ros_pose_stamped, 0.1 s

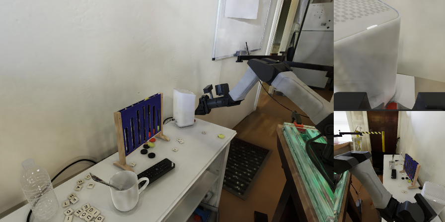R 494 -386 59, 94 -11 -34, -12 -99 -1, 21. Camera 318 567 504, 32 -85 -41, -94 -35 0
pose: {position: {x: 0.4937, y: -0.3862, z: 0.0591}, orientation: {x: 0.816, y: -0.050, z: 0.575, w: 0.030}}
gripper: {position: 0.0214}

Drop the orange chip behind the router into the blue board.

pose: {position: {x: 0.4930, y: -0.3899, z: 0.0440}, orientation: {x: 0.818, y: -0.043, z: 0.573, w: 0.027}}
gripper: {position: 0.0210}
